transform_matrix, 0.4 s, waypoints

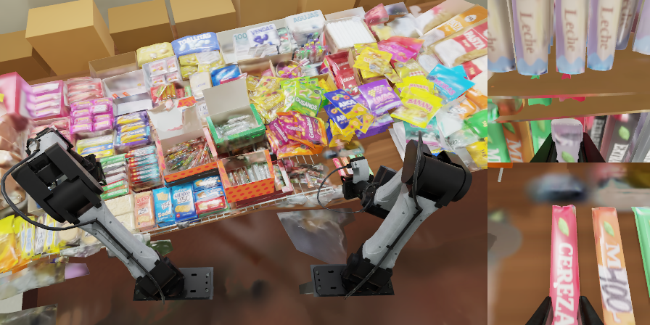R 337 -316 18, 71 19 -68, 24 -97 -1, 17. L 317 513 89, 1 -11 -99, 95 31 -3, 15. Camera -44 38 922, 45 1 -89, -2 -100 -2
right matrix: 0.662 0.244 0.709 0.337 0.157 -0.970 0.187 -0.316 0.733 -0.012 -0.680 0.018; gripper: 0.017
left matrix: -0.314 0.949 0.010 0.317 0.943 0.313 -0.110 0.513 -0.108 -0.025 -0.994 0.089; gripper: 0.015

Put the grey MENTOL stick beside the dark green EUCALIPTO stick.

right matrix: 0.662 0.240 0.710 0.339 0.155 -0.971 0.183 -0.315 0.733 -0.011 -0.680 0.021; gripper: 0.032
left matrix: -0.308 0.948 0.080 0.325 0.949 0.312 -0.038 0.520 -0.061 0.064 -0.996 0.126; gripper: 0.000
